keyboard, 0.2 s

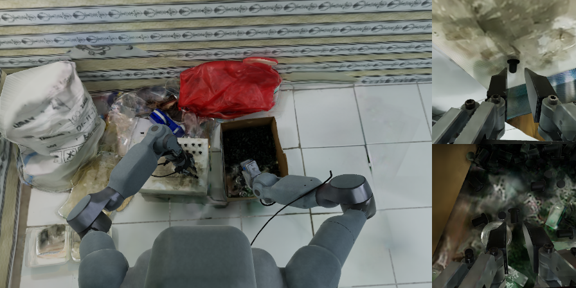R 127 1522 388, -20 91 37, 88 0 47, 18. L -84 1424 367, 36 91 -21, 51 0 86, 18. Camera 1552, 0 94 33, 100 0 0

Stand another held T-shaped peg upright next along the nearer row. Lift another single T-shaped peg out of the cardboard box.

R> a1 f8 w4 L> d3 f8 s2
